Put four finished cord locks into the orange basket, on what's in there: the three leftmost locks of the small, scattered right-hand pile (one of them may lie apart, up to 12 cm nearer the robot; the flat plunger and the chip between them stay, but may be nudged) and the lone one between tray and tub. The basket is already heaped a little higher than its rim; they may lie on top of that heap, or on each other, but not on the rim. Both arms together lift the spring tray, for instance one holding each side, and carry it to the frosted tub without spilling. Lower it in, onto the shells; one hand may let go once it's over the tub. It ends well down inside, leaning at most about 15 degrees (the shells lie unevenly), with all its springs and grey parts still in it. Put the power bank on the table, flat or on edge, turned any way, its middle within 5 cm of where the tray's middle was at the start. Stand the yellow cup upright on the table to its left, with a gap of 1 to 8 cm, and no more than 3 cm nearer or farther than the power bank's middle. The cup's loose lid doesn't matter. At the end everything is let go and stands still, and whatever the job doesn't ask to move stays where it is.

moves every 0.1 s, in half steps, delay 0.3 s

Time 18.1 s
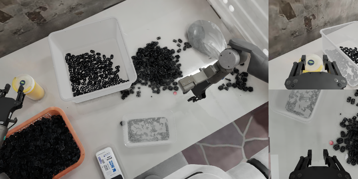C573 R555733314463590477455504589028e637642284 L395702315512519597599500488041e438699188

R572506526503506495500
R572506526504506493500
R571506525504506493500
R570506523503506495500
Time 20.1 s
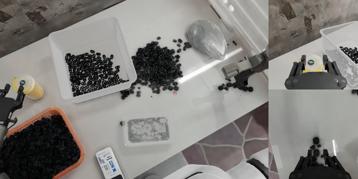C573 R597739330471595489465500594028e639628278 L395702315512519597599500488041e438699188

hold
hold
hold
R492516498
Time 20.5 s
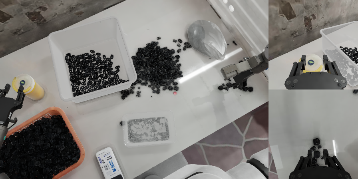C573 R597740330471595489465500594028e639630279 L395702315512519597599500488041e438699188

R485534494
R482546490
R486548492
R491530495
R496522498
R499522502
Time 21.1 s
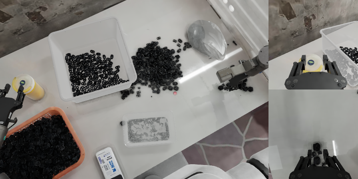C573 R594748329471595489465500594028e639634280 L395702315512519597599500488041e438699188

R498518499
R499510497
R500504500500500500472
R500502500500500500472
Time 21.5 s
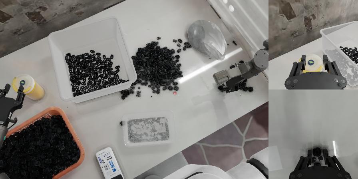C573 R594752328471595489465500594028e638637281 L395702315512519597599500488041e438699188

R500500500500500500482
R500500500500500500482
R500500500500500500482
R500492500
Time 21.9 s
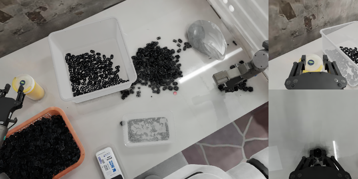C573 R594753328471595489465500594019e638637281 L395702315512519597599500488041e438699188

R500484500
R498468499
R497458501
R498472504
R498490504
hold
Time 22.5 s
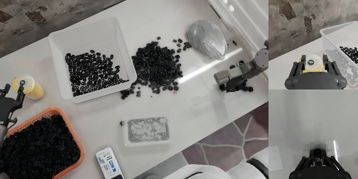C573 R594748328471595489465500594019e639635281 L395702315512519597599500488041e438699188

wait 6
R489480499
R480462496499500502490
R455466491499498506490
R438482484497498510490
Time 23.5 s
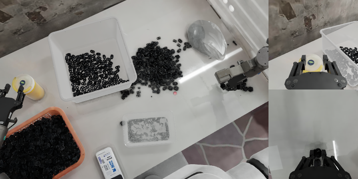C573 R593745328471595489465500594019e639633280 L395702315512519597599500488041e438699188

R429490479494496511490
R428492481495496509490
R426492482497498510490
R428492481497498510490
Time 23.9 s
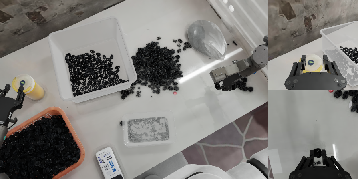C573 R582741325466593486464501593019e639632280 L395702315512519597599500488041e438699188

R430492482498496508490
R426492482498496508490
R426494482495496509490
R428494481495498509490
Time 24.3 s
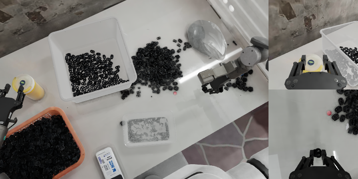C573 R568739321461591484463501593019e638637282 L395702315512519597599500488041e438699188

R430492482498498508490
R428492481498498508490
R427492483498498508490
R428492481498498508490
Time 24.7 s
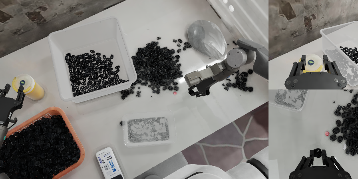C573 R554738317457588480461502592019e636644284 L395702315512519597599500488041e438699188

R428490481498496508490
R428490481498498508490e479552509
R428490481498498508490e477554508
R429490479497498510490
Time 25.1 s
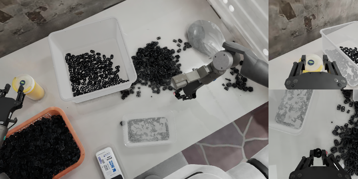C573 R540736313452585478460502592019e633652287 L395702315512519597599500488041e438699188

R429490479496498507490
R431488480498498508490
R430490477498498508490
R432492478497500505490
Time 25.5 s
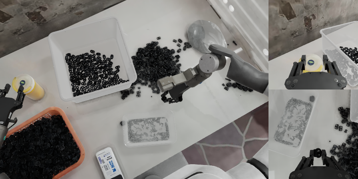C573 R525734310448582476459501591019e628662289 L395702315512519597599500488041e438699188

R428490476497498505490
R430490477499498506490
R431490480499500506490
R431490480497500505490
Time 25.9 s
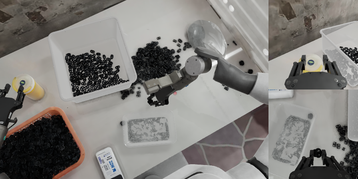C573 R511732305445579474459501591019e620670292 L395702315512519597599500488041e438699188

R432490478497498505490
R432492478e447540505
R432492478500500504490e445540504
R430488477499500506490
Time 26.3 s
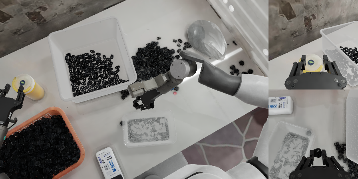C573 R497729301442576472458501591019e611677295 L395702315512519597599500488041e438699188

R433492481498500504490
R430492477498500504490
R432494478
R432494478500500504490
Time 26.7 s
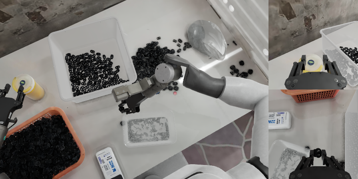C573 R483727297440574471458501591019e600683296 L395702315512519597599500488041e438699188

R430494477
R432496478
R432496478499498502490
R432496478
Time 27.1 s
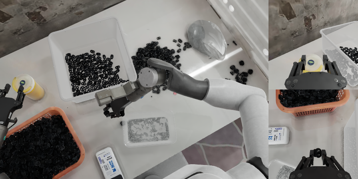C573 R469725292438573471458500591019e588687297 L395702315512519597599500488041e438699188

R432498478
R430498477499500502490
R430498477e434508484
R433500477
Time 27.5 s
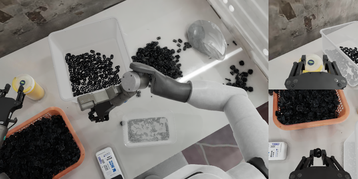C573 R455724288437572470458500591019e575689297 L395702315512519597599500488041e438699188

R431496476
R431500480
R436502479
R461504488
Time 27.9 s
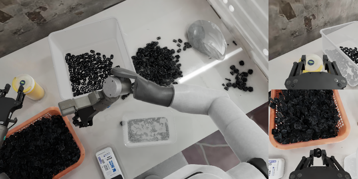C573 R441722283436571470458501591019e562689294 L395702315512519597599500488041e438699188

R469506490
R465510492
R466508488502500501490
R473510492
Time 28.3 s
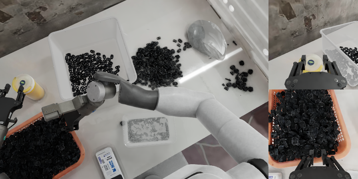C573 R432723280436571470458501591019e552688292 L395702315512519597599500488041e438699188

R479508493e485488503
R482506495e487486507
R486506497
R487508495
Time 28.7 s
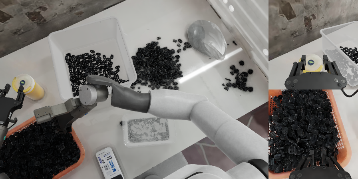C573 R426723278436571470458501591019e547687291 L395702315512519597599500488041e438699188

R491508495
R497510501
R500512500500500500514e504492509
R500514500500500500511e503492511
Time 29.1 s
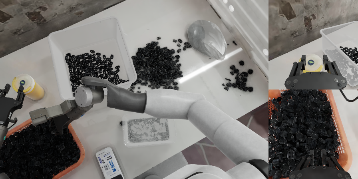C573 R423724277436571470458500591019e545685291 L395702315512519597599500488041e438699188

R503512504503500499508
R502506501
hold
hold
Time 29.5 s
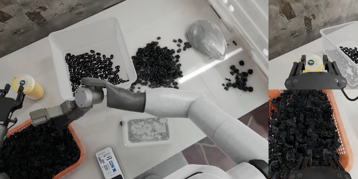C573 R423726277436571470458500591028e545684292 L395702315512519597599500488041e438699188

R500504500
hold
hold
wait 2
R511484504
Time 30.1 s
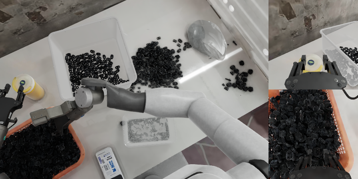C573 R423726277436571471458500591028e546684293 L395702315512519597599500488041e438699188

R521466507
R544474515501498498500
R560490519
R569502524500498496500
R569504520
R568504522501498498500
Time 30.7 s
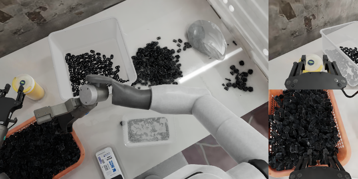C573 R431723280437572471457500590028e552684296 L395702315512519597599500488041e438699188

R569506520501498498500
R567504519499498497500
R569506520500498496500
R568506522
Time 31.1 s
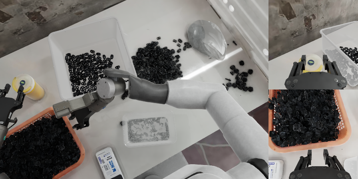C573 R445724284439574470456500590028e564684300 L395702315512519597599500488041e438699188

R568506522502498496500
R568506522
R566506521502498496500
R569508520500498496500
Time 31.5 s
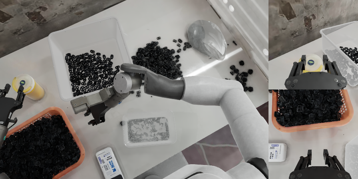C573 R460726289442576470455501589028e576683302 L395702315512519597599500488041e438699188

R568506522502498496500
R568506522502498496500
R568506522503498495500
R570506523503498495500
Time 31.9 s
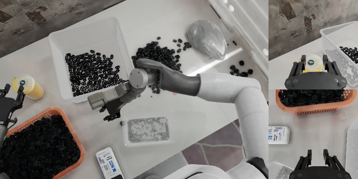C573 R473728293445578470454502589028e588680302 L395702315512519597599500488041e438699188

R567504523503500495500
R567506523501500494500
R568504522503498495500
R570504523503500495500
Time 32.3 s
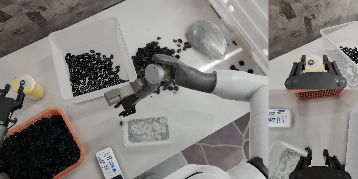C573 R487730298448580471453502588028e599676302 L395702315512519597599500488041e438699188

R570504523503500495500
R570504523504500493500
R567504523504500493500
R567504523503498495500
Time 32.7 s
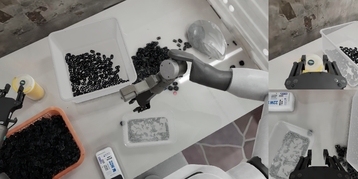C573 R501731302451583472453502588028e610671300 L395702315512519597599500488041e438699188

R570504523504500493500
R570504523504500493500
R568502522503500495500
R571504525504502493500
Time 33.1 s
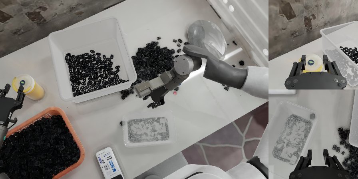C573 R515732307456586474453502588028e618664297 L395702315512519597599500488041e438699188

R570502523504500493500
R568502522503500495500
R570502523503500495500
R570504523504502493500
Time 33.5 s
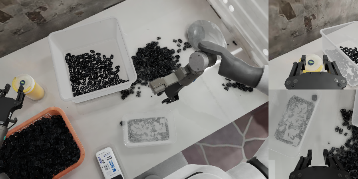C573 R529733311459588476452502588028e626657294 L395702315512519597599500488041e438699188

R570502523504502493500
R570502523503502495500
R572502524503502495500
R573502522503502495500
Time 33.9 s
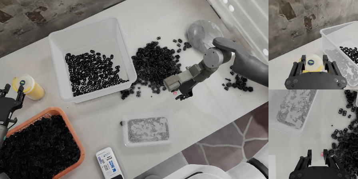C573 R543734315463590478453502588028e632650289 L395702315512519597599500488041e438699188

R573502522503502495500
R571504521503502495500
R571504521
R573504520503502495500
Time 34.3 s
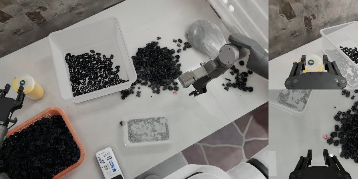C573 R557734320466592481453501588028e636643285 L395702315512519597599500488041e438699188

R573504520503504495500
R572504519503502495500
R573504520
R573502520500502496500
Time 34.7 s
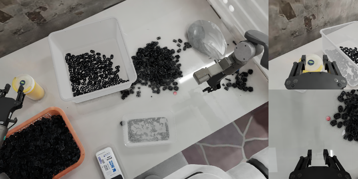C573 R571735324468593483454500589028e638637282 L395702315512519597599500488041e438699188

R573504520501504494500
R573504520503504495500
R573504517
R568506517502502496500
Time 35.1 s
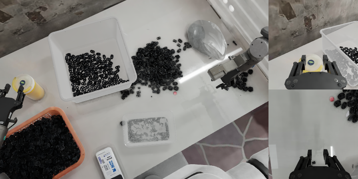C573 R585735328470594484455501589028e639633279 L395702315512519597599500488041e438699188

R556506515
R546506512502502496500
R538504510e498488504
R530504508
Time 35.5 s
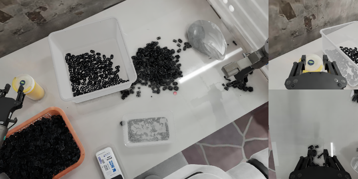C573 R598736332471595486456500590028e640631278 L395702315512519597599500488041e438699188

R524502506
R515500506
R507504504
R504510500
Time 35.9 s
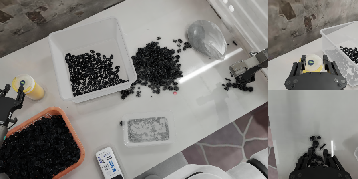C573 R604737333473595487456500590028e640630278 L395702315512519597599500488041e438699188

R503514499500502500500
R505516498
R504514500
R503508499
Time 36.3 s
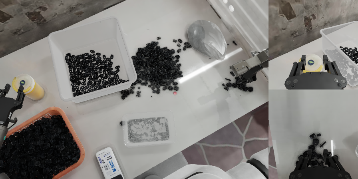C573 R606738333472595487457500590028e640631279 L395702315512519597599500488041e438699188

hold
hold
hold
R494518494501490498500
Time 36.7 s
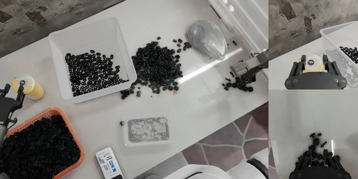C573 R606740333472595487458500591028e639633280 L395702315512519597599500488041e438699188

R486534492501482498500
R481546489499482502500
R483546493499486502500
R491528495500492500500
R495520497
R500522500500498500500
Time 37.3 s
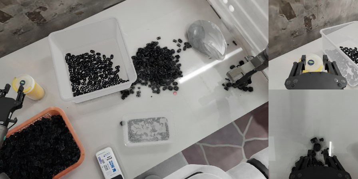C573 R604748332475595484447500585028e638637281 L395702315512519597599500488041e438699188

R499520497
R500510500
R500502500500500500472
R500502500500500500472
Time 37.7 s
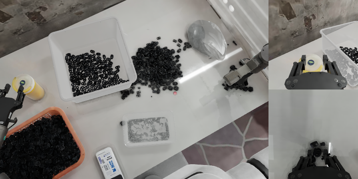C573 R603752331475595484445500584028e638640282 L395702315512519597599500488041e438699188

R500500500500500500480
R500500500500500500480
R500500500500500500480
R500492500
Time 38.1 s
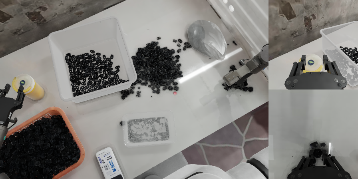C573 R603753332475595484445500584021e638640282 L395702315512519597599500488041e438699188

R500484500
R500470500
R498460504
R497472505
R497488505
R497496501
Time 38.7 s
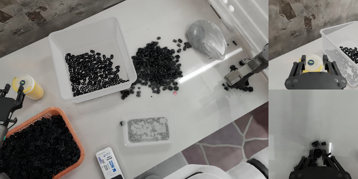C573 R603748331475595483445500584021e638638282 L395702315512519597599500488041e438699188

R497496501
R499498502
hold
hold
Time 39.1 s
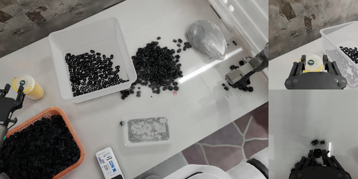C573 R603747331475595484445500584021e639637281 L395702315512519597599500488041e438699188

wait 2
R489480499499498502490
R480460496
R456466489495498504490
R435482480494498506490
R428490476493496508490
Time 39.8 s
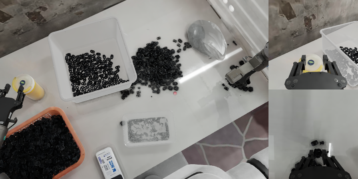C573 R601743331474595483445500584021e639636281 L395702315512519597599500488041e438699188

R428490476493496508490
R427490478496496507490
R427492475496496507490
R428492474493496508490
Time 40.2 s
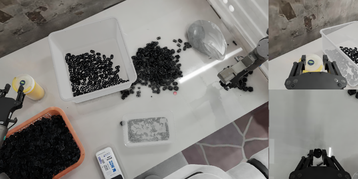C573 R588740327470593479444501583021e638637281 L395702315512519597599500488041e438699188

R427492475493496508490
R427492478494496506490
R428492476494496506490
R428492476495496509490
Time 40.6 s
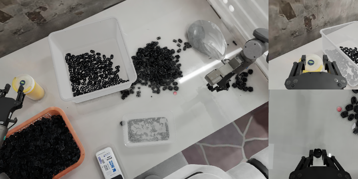C573 R574739323466591475443501582021e637641283 L395702315512519597599500488041e438699188

R429492475495498509490
R429492475494498506490
R427492475494496506490
R428490476496496507490
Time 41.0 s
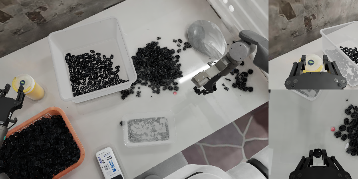C573 R560737318463588471442502581021e635647286 L395702315512519597599500488041e438699188

R431490476496498507490
R431490476496498507490
R429490475496498507490
R429490475496496507490
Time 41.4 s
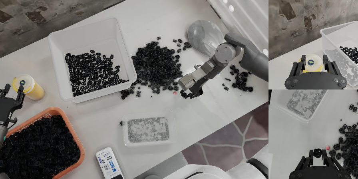C573 R546736314459585468441502581021e631653289 L395702315512519597599500488041e438699188

R429490475496496507490
R432490474495498504490
R433490472495498504490
R431490471496498507490
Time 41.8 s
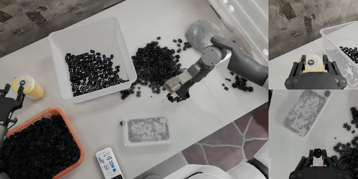C573 R532733309455582465440501580021e626660292 L395702315512519597599500488041e438699188

R433492472497498505490
R433492472497498505490
R431490471497498505490
R433490472495498504490
